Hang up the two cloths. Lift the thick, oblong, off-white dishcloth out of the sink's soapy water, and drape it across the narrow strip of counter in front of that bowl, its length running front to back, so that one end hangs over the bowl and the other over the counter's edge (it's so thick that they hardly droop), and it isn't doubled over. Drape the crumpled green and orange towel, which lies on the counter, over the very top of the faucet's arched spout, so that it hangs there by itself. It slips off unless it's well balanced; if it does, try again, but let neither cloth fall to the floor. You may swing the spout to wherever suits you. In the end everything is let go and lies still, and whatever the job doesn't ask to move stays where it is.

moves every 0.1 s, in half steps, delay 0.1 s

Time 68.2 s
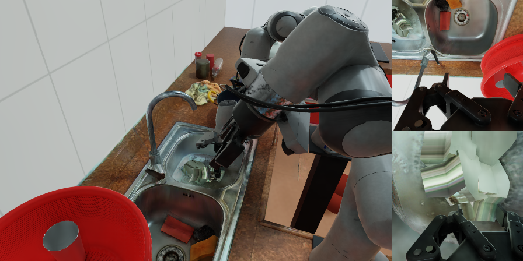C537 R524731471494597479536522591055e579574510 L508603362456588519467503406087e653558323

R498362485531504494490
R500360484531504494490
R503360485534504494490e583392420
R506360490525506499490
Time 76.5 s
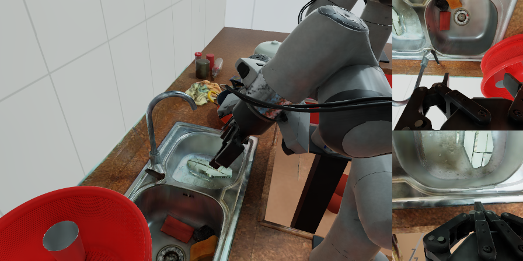C537 R548675458500600500539500592000e634533480 L508603362456588518467503406087e653558323

R596488459
R596488459
R596490459
R594490460
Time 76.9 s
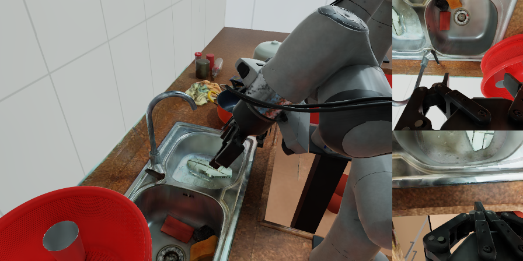C537 R562674452500600500539500592000e647532476 L508603362456588518467503406087e653558323

R593490458e599508508
R582500462e576506512
R572508465
R556522473
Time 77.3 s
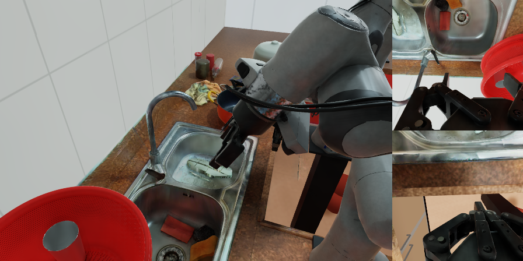C537 R575674447500600501537499593000e658533476 L508603362456588518467503406087e653558323

R540532477
R524528482
R512520481
R506512478
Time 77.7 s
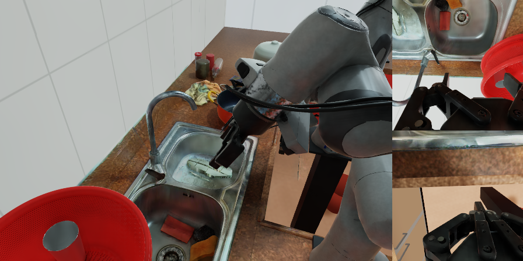C537 R580678447499600502536499593000e660533477 L508603362456588518467503406087e653558323

R502508476
R502506476
R502506476
R503504477
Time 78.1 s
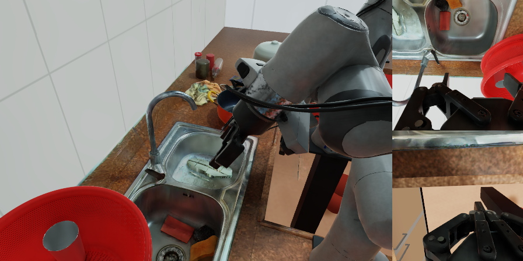C537 R581678446499600501537499593000e660533476 L508603362456588518467503406087e653558323

R501502481
R499500487
R498498492
hold
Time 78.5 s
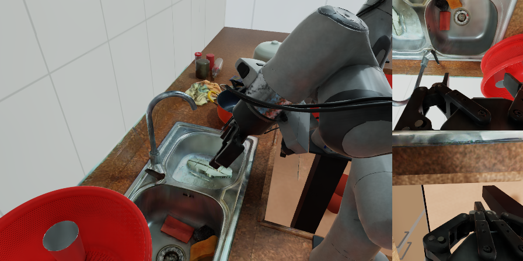C537 R581679444500600500537500593000e658533476 L508603362456588518467503406087e653558323

hold
hold
hold
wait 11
R495498507501512502514
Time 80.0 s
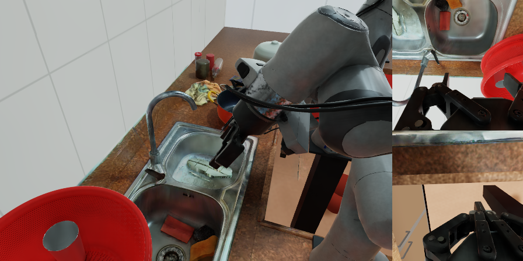C537 R581679443500600500537500593000e658533476 L508603362456588518467503406087e653558323

R488494511501526502500
R479490519501544502507
R470488524500558500500
R464486525502566499504
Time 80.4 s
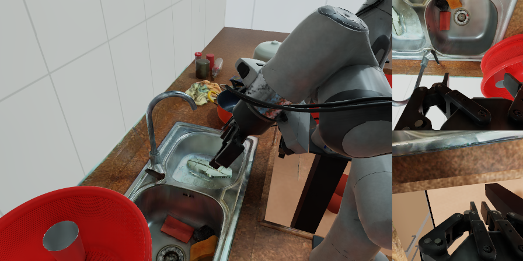C537 R579678445500600500548501588012e658533476 L508603362456588518467503406087e653558323

R463486524502570499506
R461486520502572499510
R460488518502572499505
R460488518502572499511
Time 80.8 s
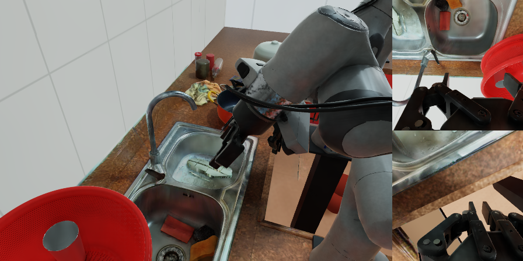C537 R574677449499600499575501566021e657533474 L508603362456588518467503406087e653558323

R460490518501572497506
R460492518501572497511
R460494518502572496506
R459496517502572496513
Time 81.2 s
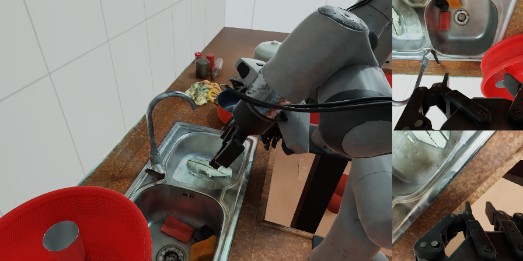C537 R569675452499600499594501535033e656533472 L508603362456588518467503406087e653558323

R461500516502572496507
R453502518501572497507
R445506520501572497500
R437508522500572496500
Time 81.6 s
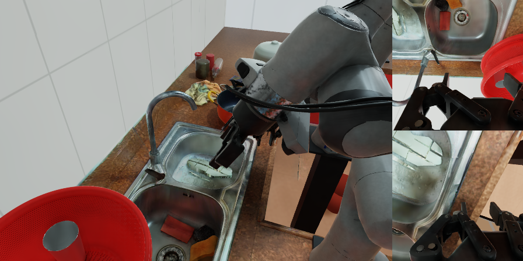C537 R564674456498600500600502499043e653533470 L508603362456588518467503406087e653558323

R431512521500570496500
R426516519498570497500
R424518516496572498500
R422522513495572499500
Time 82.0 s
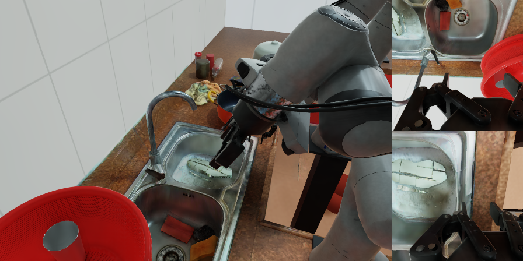C537 R556674461500600502593501463044e644533471 L508603362456588518467503406087e653558323

R419524512496572500500
R417526508494572501500
R415528505492572502500
R415530500489572504500
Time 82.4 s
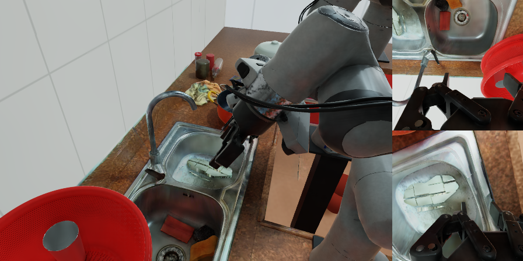C537 R547677466501600505574503433044e632533479 L508603362456588518467503406087e653558323

R417532499488572503500
R420536502488572503500
R423540503489572502500
R427546501494572501500
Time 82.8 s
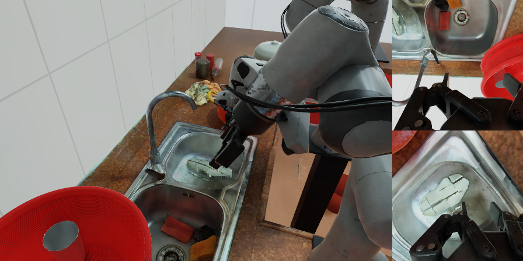C537 R537680470500600502545502411044e619536493 L508603362456588518467503406087e653558323

R428550502496572500500
R422564505497572499500
R418578510497572499500
R416598514497572499500
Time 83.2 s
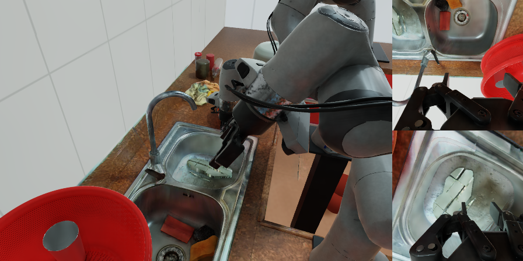C537 R528685472500600501510501400044e609541499 L508603362456588518467503406087e653558323

R417612513497570499500
R421624511498570501500
R423628507498568501500
R434618506500560500500
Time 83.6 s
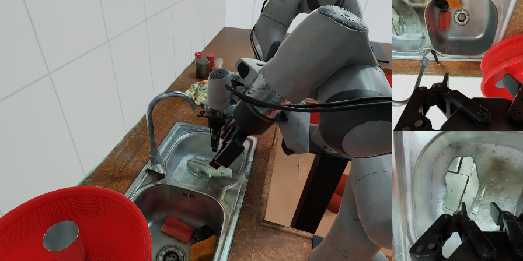C537 R518697475500600500474500403044e596550502 L508603362456588518467503406087e653558323

R443604505500550500500
R458576503501532502500
R473550502501518502500
R484532500501508502500
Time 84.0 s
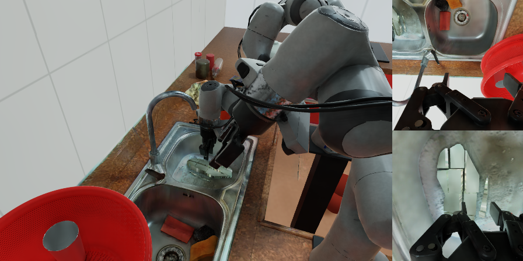C537 R511709475501600499452499412044e587559501 L508603362456588518467503406087e653558323

R491522501
R497520502
R498522501
R500522500
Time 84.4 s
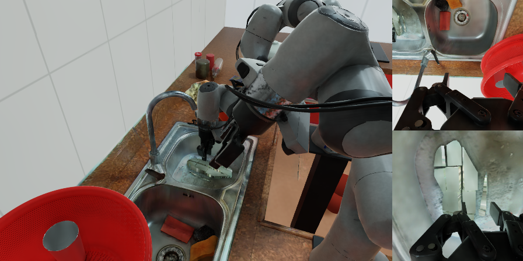C537 R509710475500600499450499413044e585560501 L508603362456588518467503406087e653558323

R500518500
R498512501
R498504501
hold
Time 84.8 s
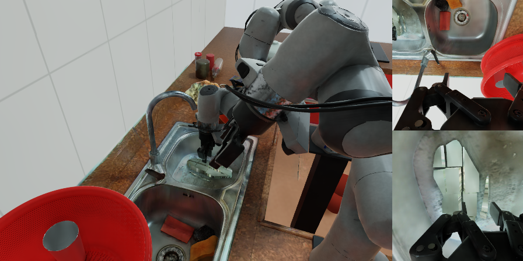C537 R510713475500600499450500414044e584562501 L508603362456588518467503406087e653558323

R498494501
R500494500
R502496499
R504496500
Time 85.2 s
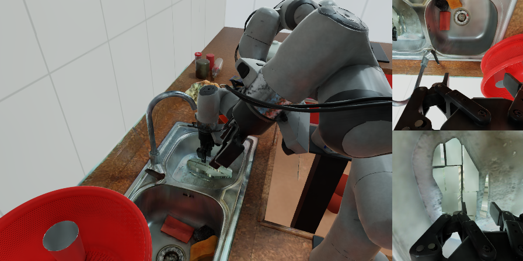C537 R509712476500600499450499414044e584562501 L508603362456588518467503406087e653558323

R504496500
R503496501
R503496501
R503496501
R503496501
R503496501
R503496501
R503496501
R504496500
R504498500
R504498500
R504500500
R504500500
R504500500
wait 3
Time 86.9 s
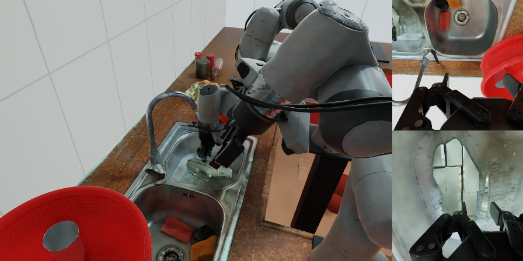C537 R509712475500600499450499413044e584562501 L508603362456588518467503406087e653558323

hold
R502506499
R505510497
R507516496
R504514495
R502518496
R502520496
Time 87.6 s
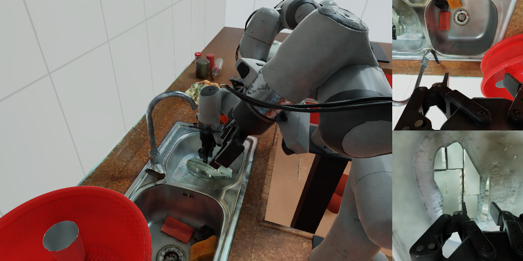C537 R511713475501600500450500413044e584562501 L508603362456588518467503406087e653558323

R501524495
R500522496
R497526495
R496528493
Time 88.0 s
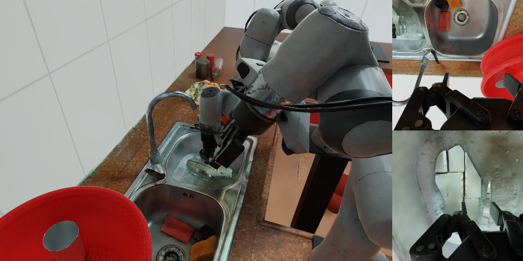C537 R512714475502600500451501413044e584562500 L508603362456588518467503406087e653558323

R498532492
R496530493
R496532493
R496532493
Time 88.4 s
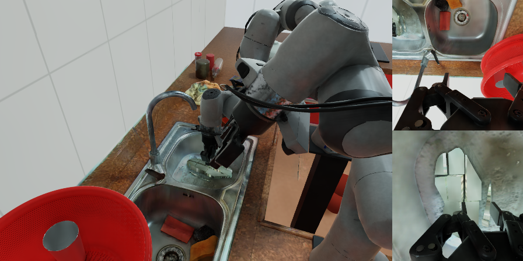C537 R513715474502600500450501413044e583562499 L508603362456588518467503406087e653558323

R496534493
R494530494
R493532495
R491534496
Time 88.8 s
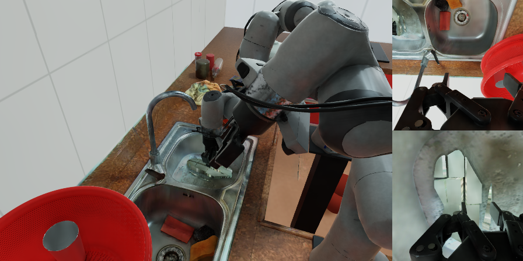C537 R514717473502600500450501413044e583563498 L508603362456588518467503406087e653558323

R489536497
R489538497
R486540496
R485538497
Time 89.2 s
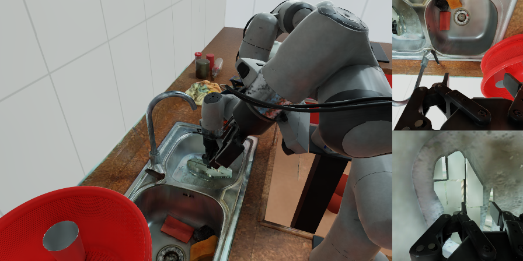C537 R515719473502600500450501413044e582564498 L508603362456588518467503406087e653558323

R483538498
R480540498
R480538498
R480540498
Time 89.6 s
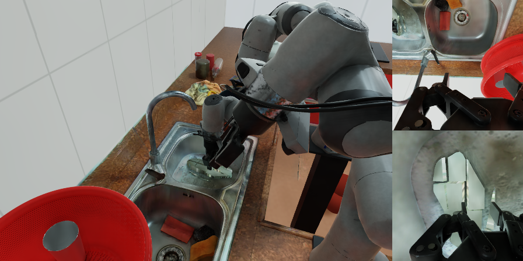C537 R516722473502600500450501413044e581566498 L508603362456588518467503406087e653558323

R480542498
R480540498
R480542498
R480542498
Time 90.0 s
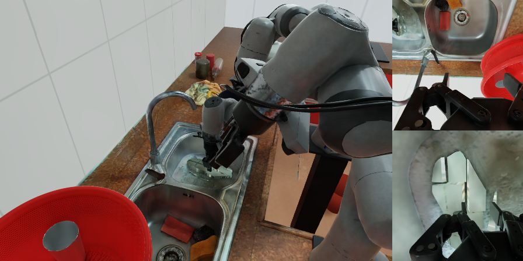C537 R516724473502600500450501413044e579568497 L508603362456588518467503406087e653558323

R480540498
R482542497
R482542497
R482542497
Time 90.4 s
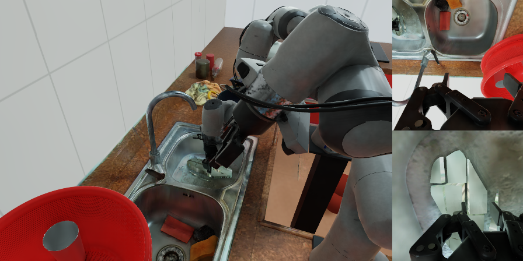C537 R515727473502600500450501413044e578570497 L508603362456588518467503406087e653558323

R482542497
R482542497
R482542497
R483542498
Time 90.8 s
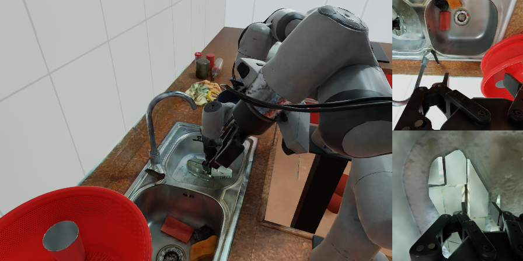C537 R515729473502600500450501413044e577571496 L508603362456588518467503406087e653558323

R483544498
R483542498
R484540500
R486538499
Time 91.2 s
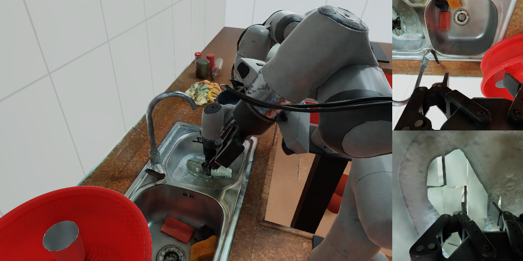C537 R515731473502600500450501413044e576573496 L508603362456588518467503406087e653558323

R487536501
R487534501
R487534501
R487532501
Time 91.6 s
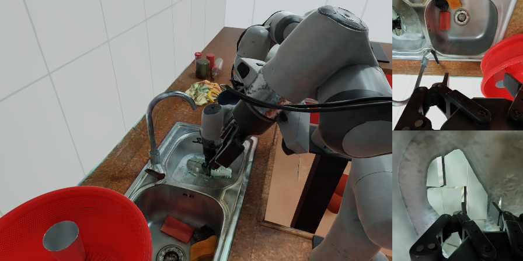C537 R515731473501600500450501413044e576573496 L508603362456588518467503406087e653558323

R488532500
R500500500500500500500
R500500500
hold
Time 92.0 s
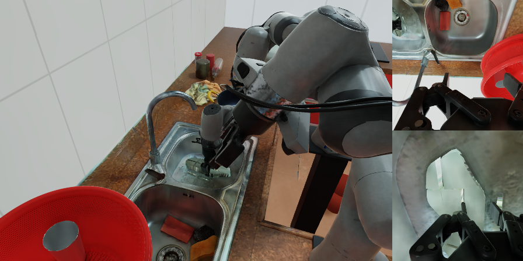C537 R514732474501600500450500414044e575574496 L508603362456588518467503406087e653558323

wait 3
R501486497
R501470497
R501470497
R502472496
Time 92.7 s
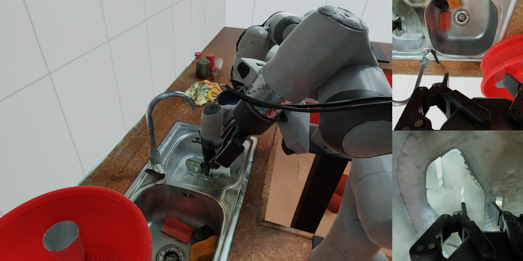C537 R513731474500600500450500414044e575574496 L508603362456588518467503406087e653558323

R507478496
R511482496
R512484497
R512486500
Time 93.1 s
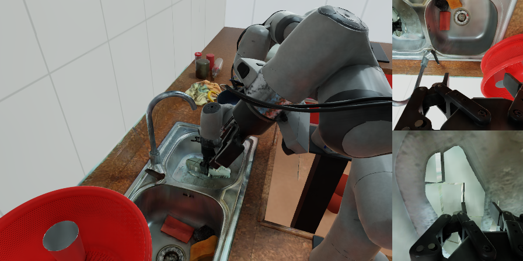C537 R512730473500600500450500413044e576573495 L508603362456588518467503406087e653558323

R510490501
R506494503
R504500502
hold
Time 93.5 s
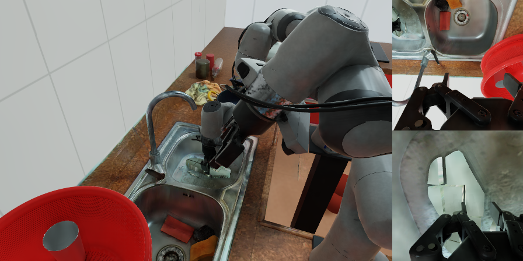C537 R514728473501600500449501414044e577571495 L508603362456588518467503406087e653558323

hold
R497504499
R496502498
R496502498
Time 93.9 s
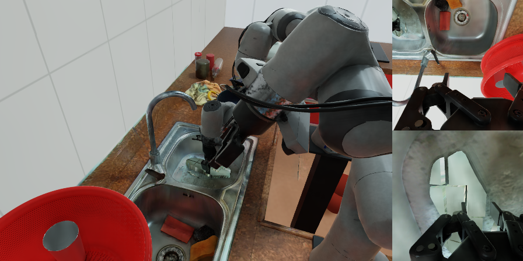C537 R514728473501600500450501414044e577571496 L508603362456588518467503406087e653558323

R496504498
R497504499
R497504499
R497504499
R497504499
R497504499
R497504499
R497504499
R497504499
R497504499
R496502500
R496502500
R496502500
R496502500
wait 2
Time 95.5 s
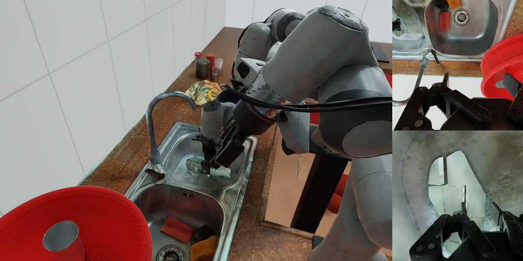C537 R514728473501600500450500414044e577571496 L508603362456588518467503406087e653558323

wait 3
R501502502
R500506500
R502510499
R502514499
R500516500
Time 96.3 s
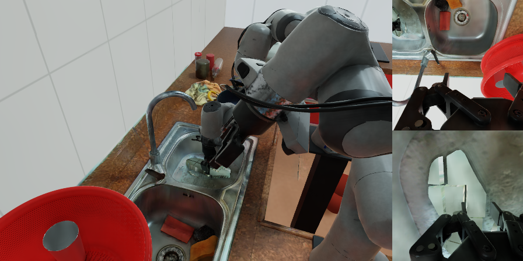C537 R514729473501600500450500414044e577572496 L508603362456588518467503406087e653558323

R499516498
R499512498
R498508497
R498506497
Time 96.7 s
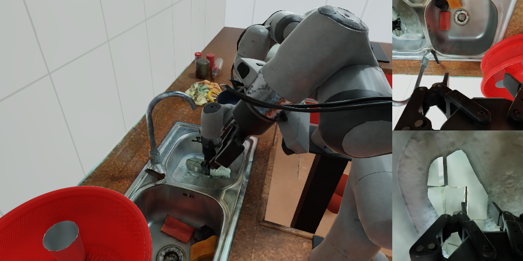C537 R514731473501600499449500414044e576573496 L508603362456588518467503406087e653558323

R499506498
R499506498
R499506498
R499504498
R499504498
hold
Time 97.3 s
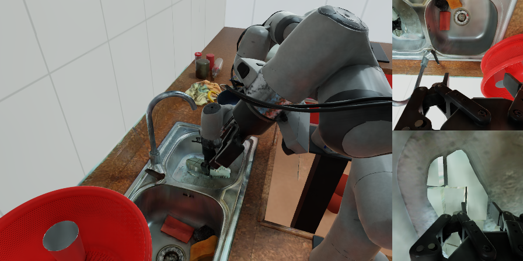C537 R514731473501600500450500413044e576573495 L508603362456588518467503406087e653558323

hold
hold
R500500500500500500491
R500500500500500500491
R500500500500500500494
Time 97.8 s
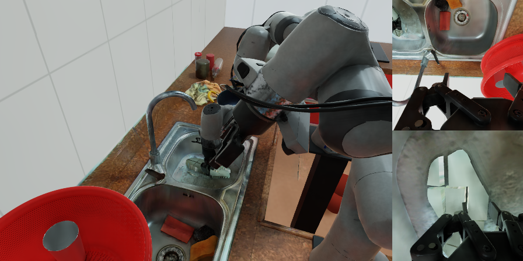C537 R513731473501600500450501413038e576574495 L508603362456588518467503406087e653558323

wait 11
R502492499
R502482499
R502482499
R502482499
R498482492500500500509
R495482487500500500508
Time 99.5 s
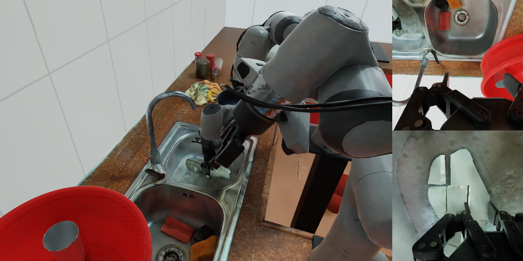C537 R513731473501600500450500413036e576574495 L508603362456588518467503406087e653558323

R496484489500500500505
R498484492
R498486497
R500486500
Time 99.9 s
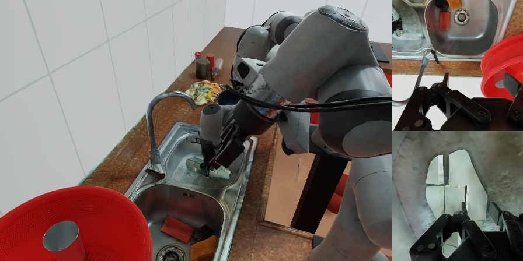C537 R513731472500600500450500413043e576573494 L508603362456588518467503406087e653558323

R500486500
R500486500
R500486500
R501488502
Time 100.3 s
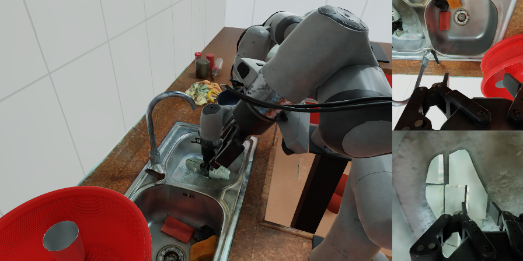C537 R512730471500600499450500413043e576573494 L508603362456588518467503406087e653558323

R504490502
R504494502
R504496502
R505498501
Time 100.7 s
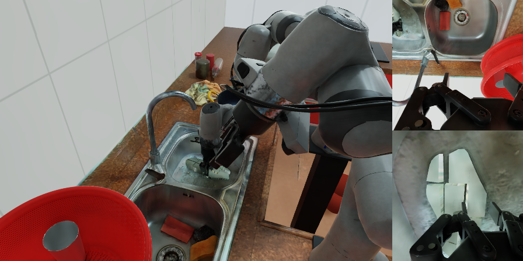C537 R512729471500600500450500413043e576572494 L508603362456588518467503406087e653558323

R505500501
R504500500
hold
hold
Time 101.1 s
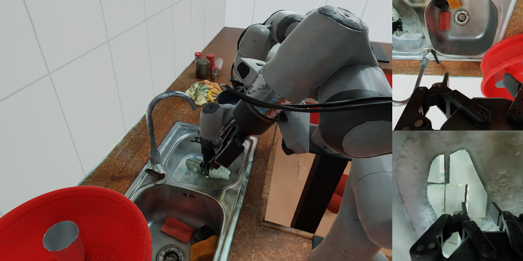C537 R513729472501600500450501413043e576572494 L508603362456588518467503406087e653558323

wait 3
R497500499500506500495
R498500497500510500495
R498500497500510500500
R498500497501508502500
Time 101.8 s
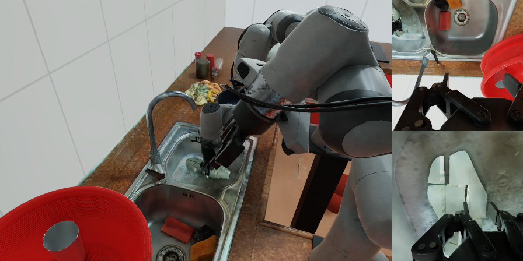C537 R513729471501600500449500414038e576572494 L508603362456588518467503406087e653558323

hold
hold
hold
R497502502
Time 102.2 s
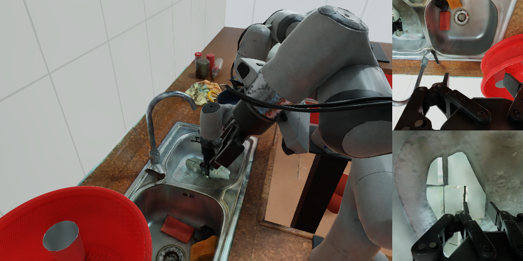C537 R513729471501600499447500415038e576572494 L508603362456588518467503406087e653558323

R497502502
hold
hold
hold
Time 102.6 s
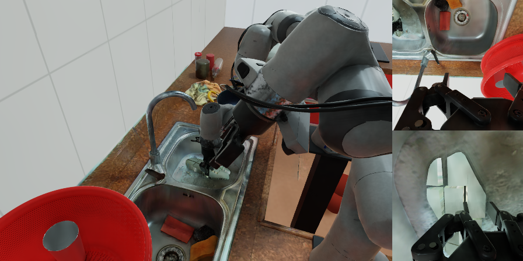C537 R513729471501600500446501416038e576572493 L508603362456588519467503406087e653558323

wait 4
R500504500
R500508500
R500510500
R500514500
R500516500
R499518498
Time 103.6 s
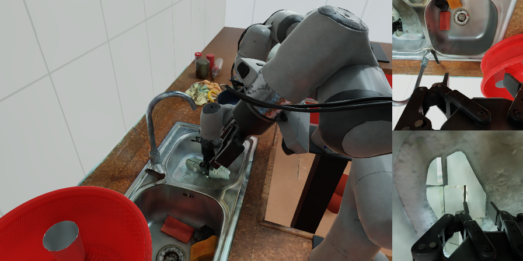C537 R513729471500600500446500416038e576572493 L508603362456588519467503406087e653558323

R497520499
R496522498
R496526498
R495528499
